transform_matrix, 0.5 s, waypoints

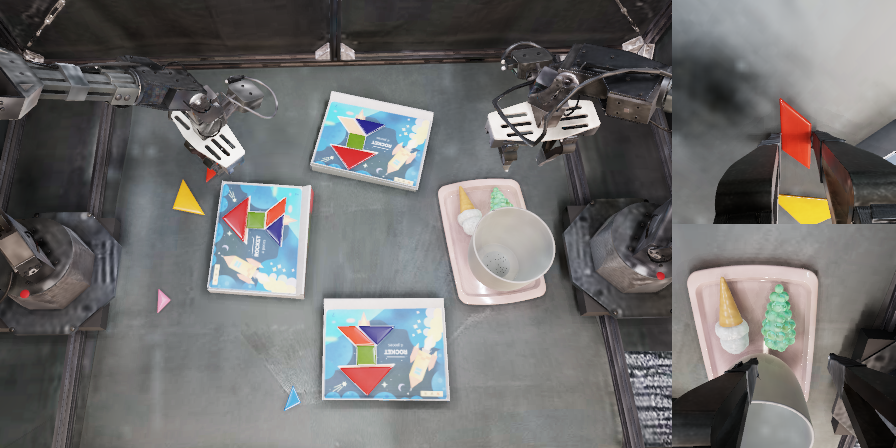R 127 -281 143, -2 -2 -100, 9 -100 2, 45. L 201 225 12, -1 0 -100, -72 -69 1, 20. Camera -279 25 918, 37 -1 -93, -3 -100 0
right matrix: 0.996 0.088 -0.022 0.127 0.087 -0.996 -0.019 -0.281 -0.023 0.017 -1.000 0.143; gripper: 0.045
left matrix: 0.691 -0.723 -0.010 0.201 -0.723 -0.691 0.001 0.225 -0.008 0.006 -1.000 0.012; gripper: 0.020

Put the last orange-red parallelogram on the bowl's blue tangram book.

right matrix: 0.996 0.087 -0.024 0.127 0.087 -0.996 -0.021 -0.281 -0.025 0.019 -0.999 0.143
left matrix: 0.702 -0.712 -0.009 0.204 -0.712 -0.702 0.010 0.227 -0.014 0.000 -1.000 0.035; gripper: 0.011
